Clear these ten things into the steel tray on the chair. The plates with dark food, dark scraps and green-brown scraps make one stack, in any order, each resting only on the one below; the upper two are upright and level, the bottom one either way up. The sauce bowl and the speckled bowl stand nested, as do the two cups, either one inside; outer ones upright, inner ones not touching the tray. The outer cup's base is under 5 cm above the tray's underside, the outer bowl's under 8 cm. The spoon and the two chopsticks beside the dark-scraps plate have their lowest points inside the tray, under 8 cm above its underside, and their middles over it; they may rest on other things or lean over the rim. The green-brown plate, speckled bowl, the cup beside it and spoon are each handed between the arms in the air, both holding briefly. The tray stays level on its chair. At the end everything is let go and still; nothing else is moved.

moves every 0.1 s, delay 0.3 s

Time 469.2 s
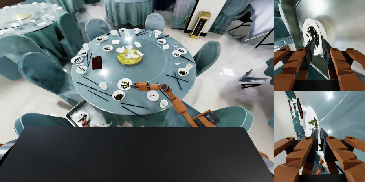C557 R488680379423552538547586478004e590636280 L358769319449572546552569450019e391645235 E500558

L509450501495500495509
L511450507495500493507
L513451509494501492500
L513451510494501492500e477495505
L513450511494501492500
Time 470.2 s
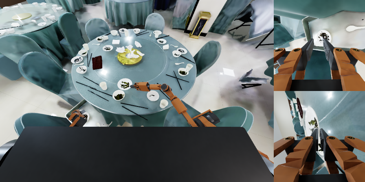C557 R488680379423552538547586478004e590636280 L369716324464587534560549437027e380642222 E500558

L513448513493502493500
L510461511495502495500
L507474508498502496500
L505489503e548512511
L505499501500497498500e508501504
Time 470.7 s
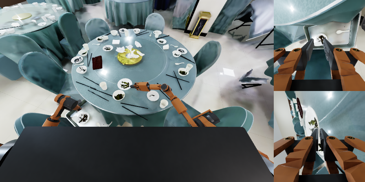C557 R488680379423552538547586478004e590636280 L376689331477594524562533429027e377641242 E500558

hold
hold
hold
L502501502501501501500e501501499
L506504509503502503500e503502497
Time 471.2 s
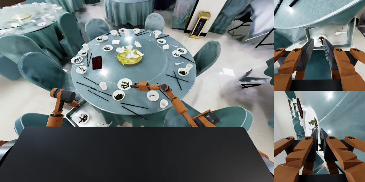C557 R488680379423552538547586478004e590636280 L377684332480595523563530428027e390644247 E500558

L512507518505504505500e506503496
L521509525508507508500e509503494
L531508531511510509500e511504491
L544506535513514509500e514505490
L559501537515517510500e516505489
L575495534517520509500e517504488
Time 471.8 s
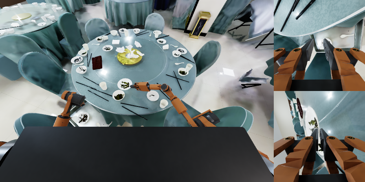C557 R488680379423552538547586478004e590636280 L384687342473590534553544427027e393645245 E500558

L589488528518523507500e517504487
L598482519518524504500e517503487
L602477509518523502500e516503487
L599475499516522502500e515502489
L587476492513520501500e513501490
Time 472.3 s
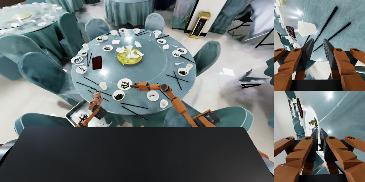C557 R488680379423552538547586478004e590636280 L423683360480569569517572433027e401648239 E500558

L566481489510515499500e509501492
L539489492506508499500e505501495
L514496497502503500500e502500499
L502499499
hold
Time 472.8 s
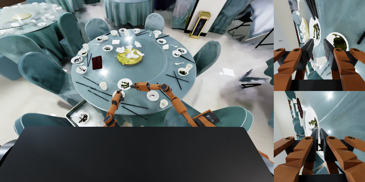C557 R488680379423552538547586478004e590636280 L470671358508548587495588452027e408648234 E500558

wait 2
L500510509
L499517517
L499512514
L499508512e506500504
L500508512e507500504
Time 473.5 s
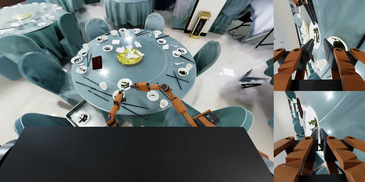C557 R488680379423552538547586478004e590636280 L471674360509548587495587452027e409648235 E500558

L501507511
L500504507
L500503505
L501504506
L501503506
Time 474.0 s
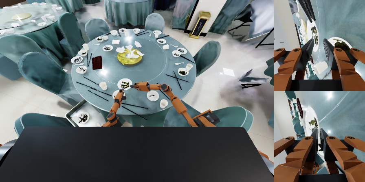C557 R488680379423552538547586478004e590636280 L470679367509548587494588452027e410648239 E500558

L500502505
L500502504
L500502504
L500502503
L500501502
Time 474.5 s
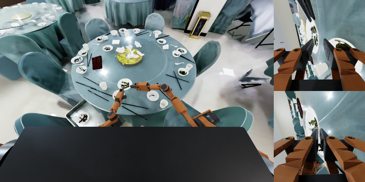C557 R488680379423552538547586478004e590636280 L470680369509548587494588452027e410648241 E500558

L500501502
hold
hold
L500500500500500500473
L500500500500500500473
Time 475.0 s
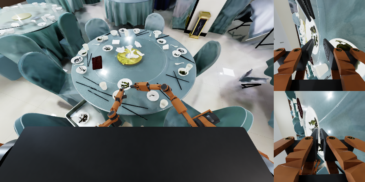C557 R488680379423552538547586478004e590636280 L471681371509548587494588452027e410648242 E500558

L500500500500500500485
hold
hold
hold
hold
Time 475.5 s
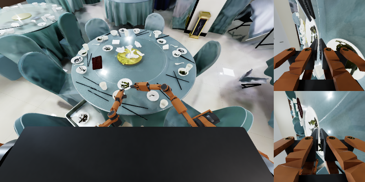C557 R488680379423552538547586479004e590636280 L470681371509548587495588452005e410648242 E500558

hold
hold
hold
hold
hold
R500500500500499500520
R500500500500499500520
R500499501500500500517
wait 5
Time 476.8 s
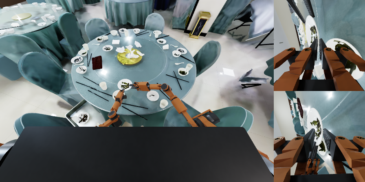C557 R487679379423551538547586479022e590636280 L470682370509549587494587451005e410648242 E500558

hold
R511492494
R522484488
R519487490
R518493493499503499505 L488493495500497500496
R518496491497505498505 L477484489500493500496
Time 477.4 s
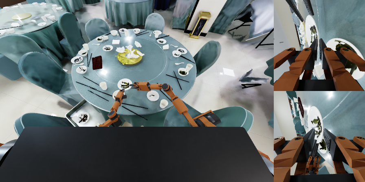C557 R489676377422551537546586479023e592637279 L470682370509549587494587451005e410648241 E500558

R518495490497505497500 L474482487500492500496
R513497494498503498500 L483489492500495500496e496501494
R513500493499503498500 L482495490499496500496e493501493
R518500489498505498500 L473494487500494500496
R520501488497505497500 L469495485500493500496
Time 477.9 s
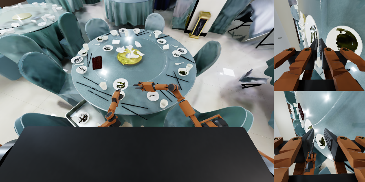C557 R498671373426554540546584473026e600639274 L462676367501549587498587451005e410648237 E500558

R518502490496507496500 L469498484500493500496
R517503490495509496500 L469500485500493500496
R517503490495510496500 L470502485500494501496
R518503489495510495500 L470502484500494500496
R518504488495510495500 L469502484500494500496
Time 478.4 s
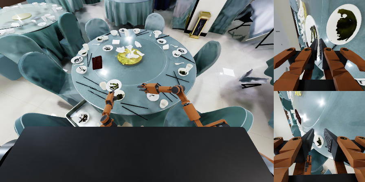C557 R507671368434560545547580462026e604641268 L448673360491549587504587451005e407648229 E500558

R518504489495510496500e491505487 L469503485500493500496
R519505489495510495500 L469503485499493500496
R519505487494510495500 L469504485499494500496
R518504488495509496500 L469504485500494500496e485496487
R518505488495510496500 L470505485500493501496
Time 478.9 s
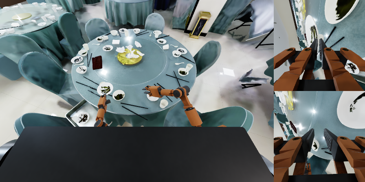C557 R519673362449570550544571445026e602643262 L431675351480549585510587452005e402647220 E500558

R519506487494510496500 L469506485500493501496
R518505488495510496500 L470506485500493500496
R518506488495510496500 L470508485500492500496
R518506487495509496500 L469509486500492500496
R518506487495508496500 L469508486500492501496
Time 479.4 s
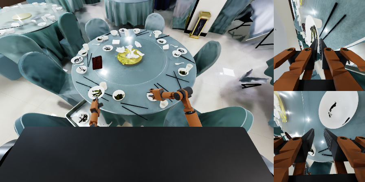C557 R529676355465579551537561430026e599645258 L414677343469549581516587453005e397645212 E500558

R517507487495508496500 L470509486500492501496
R518508487495509496500e489502492 L470511486500492500496
R518508487495509496500e489502492 L470511487500492500496
R512506490496507497500 L471513487499492500496
R508504494498505498500 L472516488499491500496
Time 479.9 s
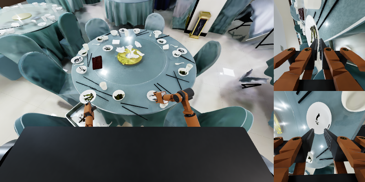C557 R539679349480586548528551419026e596645255 L398682336457549576523587457005e395643206 E500558

R508504494498504498500 L473516489500492500496
R505503496 L475519490500493500496e494499501
L476523490499493500496
L477523491499493500496
L479525493498495499496
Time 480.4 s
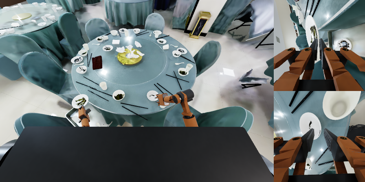C557 R545682344490589544521545413026e592646253 L382689329446550568530587460005e394642203 E500558

L481527494497498497496
L482527494497498496496
L483529495496498497496
L485531497496499497496
L486530497497498497496
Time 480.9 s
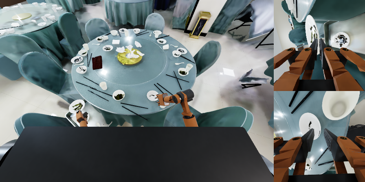C557 R545682344490589544521545413026e592646253 L371704324441554560536584460005e391641205 E500558

L487530497497498497496
L488531498497499497496
L488531498498498498496
L489531499497498498496
L489531499497499497496
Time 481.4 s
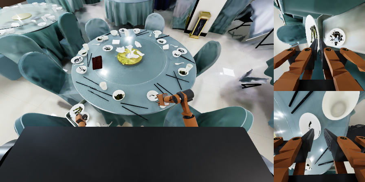C557 R545682344490589544521545413026e592646253 L363720322443561555543579456005e387642208 E500558

L489531499498498497496
L489532498497498497496
L490531499497499497496
L491528500498499498496
L494517500498499499496
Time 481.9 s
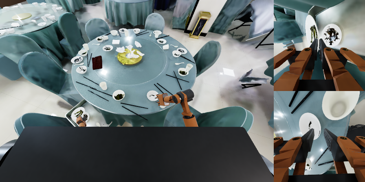C557 R545682344490589544521545413026e592646253 L357738321445567550548574453005e385643215 E500558

L497514501
L499516500499500499496
L499514500
L499511500500500499496
L500509501
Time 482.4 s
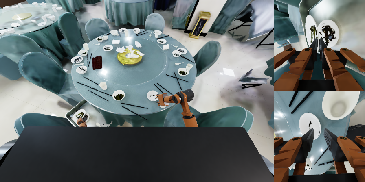C557 R545682344490589544521545413026e592646253 L354750321446570547551571451005e385644222 E500558

L499507500
L499506500499500499496
L500505501
L500505501
L499505500
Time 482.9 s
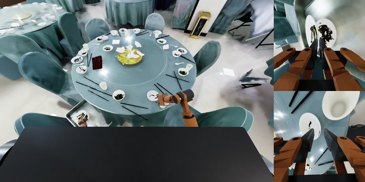C557 R545682344490589544521545413026e592646253 L353756320448572546552570451005e386644226 E500558

L499505500
L500502500
hold
hold
hold
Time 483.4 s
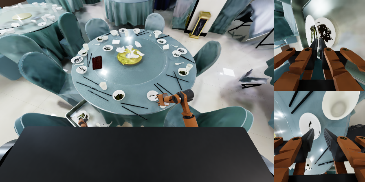C557 R545682344490589544521545413026e592646253 L353758320448572546552569450005e386645228 E500558

hold
L500511500
L500522501500499500496
L500516502
L501508503
L500505500
hold
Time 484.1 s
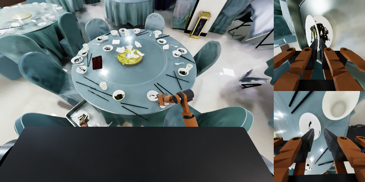C557 R545682344490589544521545413026e592646253 L353764320447572545553569451005e387645232 E500558

L501503500500500499516
L501506500500500499516
L501506499500500500514
L501506500
L501506500
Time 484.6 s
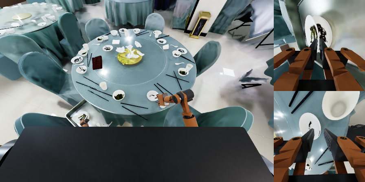C557 R545682344490589544521545413026e592646253 L352766321448572545553569451011e388645236 E500558

L501506500
L510499492
L519492485
L515473486
L508454492
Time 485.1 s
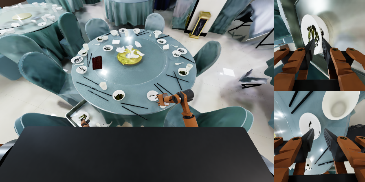C557 R545682344490589544521545413026e592646253 L354769320448572545553569451019e389645237 E500558

L508449497498499497509
L509450502495501495509
L511450507495501493506
L513451510494501492500
L513451511494501492500
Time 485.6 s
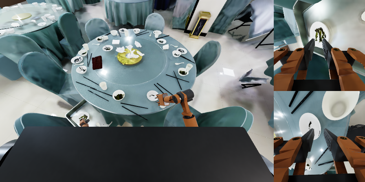C557 R545682344490589544521545413026e592646253 L361749317450575544553566447024e388644219 E500558

L513450512494501492500
L513450513493502493500
L514449513494502493500
L514449513494502492500
L514449514494502492500
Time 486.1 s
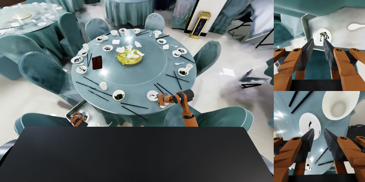C557 R545682344490589544521545413026e592646253 L367721322462586535559552438027e379642220 E500558

L514448515494502493500
L514448514494502493500
L509463511496501495500
L507479508498500497500e550511522
L505491503
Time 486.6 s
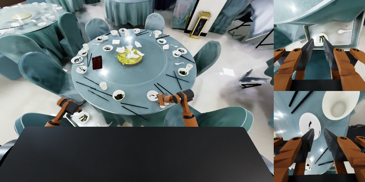C557 R545682344490589544521545413026e592646253 L375693329475594525562535430027e376641238 E500558

L503498501
hold
hold
L508503502500503500500e503501499
L530509505500509500500e514504499
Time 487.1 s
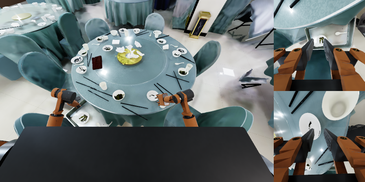C557 R545682344490589544521545413026e592646253 L378684333479595523563531428027e390644248 E500558

L558515509500516500500e528506499
L582515512500523501500e540507499
L599509514502527501500e547506499
L610500515506528500500e550503498
L610489513508527500500e550501496
L599481509509524500500e545498498
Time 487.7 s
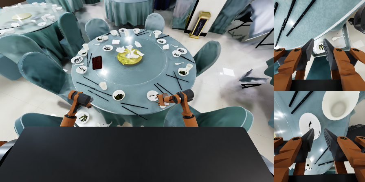C557 R545682344490589544521545413026e592646253 L406689337485595528539532414027e402646247 E500558

L577479506508518500500e535497498
L546485503505511500500e522497499
L517494502502504500500e508499500
L502500500
L500500500
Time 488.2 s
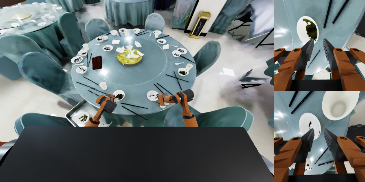C557 R545682344490589544521545413026e592646253 L456682343501590545499545410027e424646247 E500558

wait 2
R497514504 L498514505
R495528507501501500500 L497527511
R497524506 L498526510e476502509
R498516506 L499520509e475502512
R498512505 L498515509
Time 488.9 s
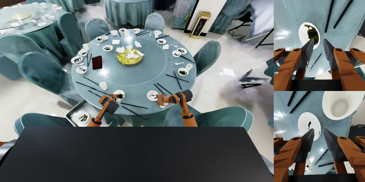C557 R545686345490589545520546413026e592646252 L458685345501589545497545411027e425646247 E500558

R499510505 L500513507
R499506503 L500507504
L500502501e492500504
R500500500500500500474 L500500500500500500473e492500504
R500500500500500500473 L500500500500500500473
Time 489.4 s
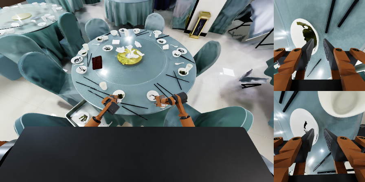C557 R544694348490589544520545413026e592646250 L457695349501589545497545411027e418646250 E500558

R500500500500500500485 L500500500500500500485
R500500500500500500494 L500500500500500500495
R500500500500500500495 L500500500500500500495
R500500500500500500495 L500500500500500500495
hold
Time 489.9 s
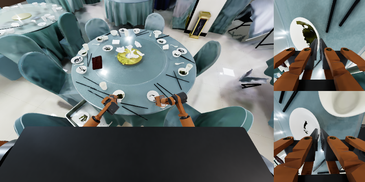C557 R544694348490589545520546413006e592646251 L457695349501589545498545411006e416646251 E500558

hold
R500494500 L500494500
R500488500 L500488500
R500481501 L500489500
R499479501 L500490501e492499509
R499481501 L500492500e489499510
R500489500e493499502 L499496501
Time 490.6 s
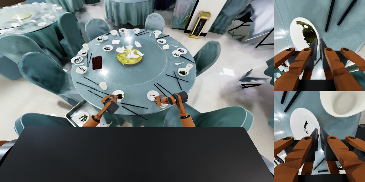C557 R544691347491589544520545413006e592646252 L456693348500590544498544410006e416646252 E500558

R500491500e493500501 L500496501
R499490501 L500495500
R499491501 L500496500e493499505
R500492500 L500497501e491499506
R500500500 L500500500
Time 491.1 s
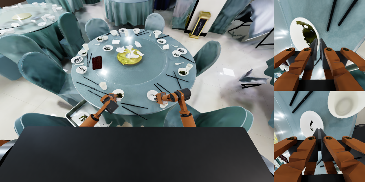C557 R544683348490589545520546413000e589645254 L456690348500590544497544410006e414646255 E500558

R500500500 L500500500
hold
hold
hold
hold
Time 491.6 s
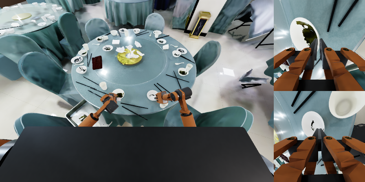C557 R544681348490589545519546413000e589645255 L457689348500590544497544410006e413645257 E500558

R502514496500500500528
R503528492499500500528
R500527497499500500522
R499520506500500500506
R498515507
R499513506
R499507503
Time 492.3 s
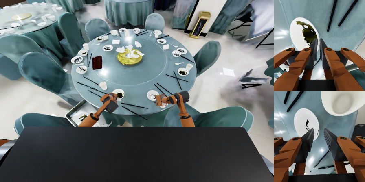C557 R543689347490589544520545413026e590646251 L457689348500590544497544410006e412645257 E500558

hold
R500500501500500500473
R500500501500500500473
R500500500500500500485
R500500499500500500494
